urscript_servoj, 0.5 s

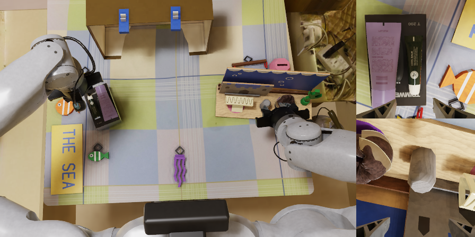R joints 23 -15 -74 -128 -83 2 39, 339 -276 105, 59 3 -80, -12 99 -5, 41. L joints 8 -27 8 -103 15 -29 -74, 383 261 160, 0 0 -100, -33 94 -1, 26. Camera 91 11 1116, 22 -1 -98, -5 -100 0
servoj([0.4032, -0.2544, -1.2902, -2.2362, -1.4449, 0.0390, 0.6804]) # right
rq_move(129) # right
servoj([0.1365, -0.4680, 0.1391, -1.7975, 0.2566, -0.5124, -1.2892]) # left
rq_move(175) # left

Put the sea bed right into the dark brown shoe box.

servoj([0.2358, -0.3550, -1.2116, -2.2221, -1.3806, 0.2226, 0.7637]) # right
rq_move(126) # right
rq_move(176) # left
